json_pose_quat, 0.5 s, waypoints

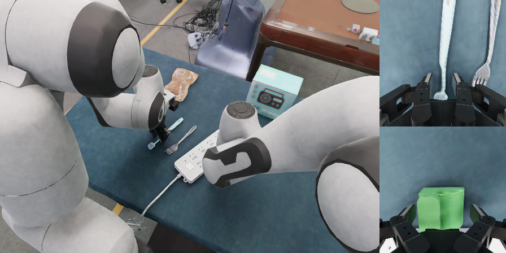R 391 65 24, 0 0 -100, -93 38 0, 85. L 401 343 26, 0 -1 -100, -15 -99 1, 32. Camera -3 5 801, 53 26 -81, 46 -89 1
{"right": {"position": [0.391, 0.065, 0.024], "rotation": [0.002, 0.558, -0.830, 0.000], "gripper": 0.085}, "left": {"position": [0.401, 0.343, 0.026], "rotation": [0.004, 0.997, -0.074, 0.002], "gripper": 0.032}}

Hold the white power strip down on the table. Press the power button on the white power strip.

{"right": {"position": [0.390, 0.068, 0.053], "rotation": [0.002, 0.559, -0.829, 0.000]}, "left": {"position": [0.404, 0.338, 0.061], "rotation": [0.008, 0.997, -0.074, -0.001]}}
